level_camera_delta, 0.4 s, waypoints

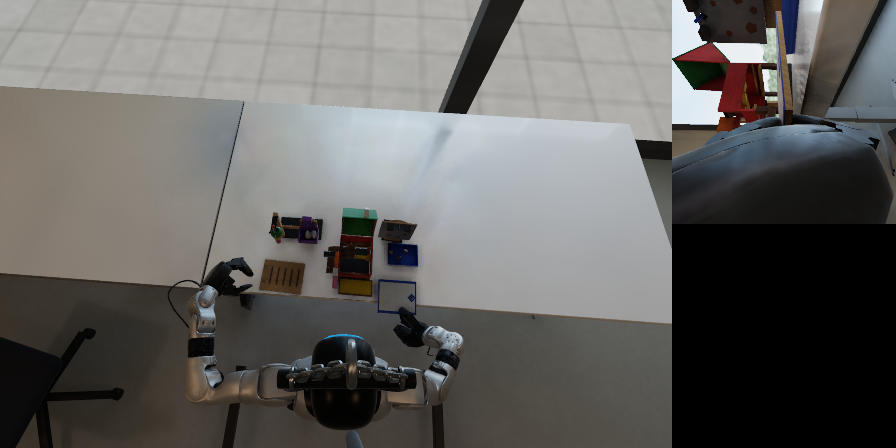R 210 1120 184, -52 1 86, 2 100 0, 4, tips -28 78 130, -26 87 123, -56 38 53. L -243 953 240, 87 49 0, -1 1 100, 21, tips 29 68 127, 29 96 124, 58 42 50. Camera 1137, 0 92 40, 100 0 0

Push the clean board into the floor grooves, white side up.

R528434542515507497496t500500500i500500500m500500500 L500500500500500500505t500500500i500500500
